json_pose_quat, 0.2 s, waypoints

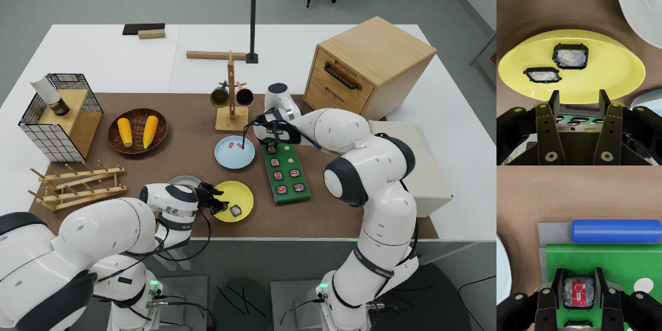R 582 -137 38, 0 -1 -100, 17 -99 0, 37. L 311 68 55, 32 -64 -70, 89 46 -1, 49. Camera -156 -12 1037, 53 -2 -85, -1 -100 2
{"right": {"position": [0.582, -0.137, 0.038], "rotation": [0.002, 0.996, 0.086, -0.002], "gripper": 0.037}, "left": {"position": [0.311, 0.068, 0.055], "rotation": [0.330, 0.480, 0.787, -0.205], "gripper": 0.049}}

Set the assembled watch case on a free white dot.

{"right": {"position": [0.583, -0.136, 0.041], "rotation": [0.003, 0.997, 0.080, 0.000], "gripper": 0.000}, "left": {"rotation": [0.328, 0.486, 0.784, -0.206], "gripper": 0.048}}
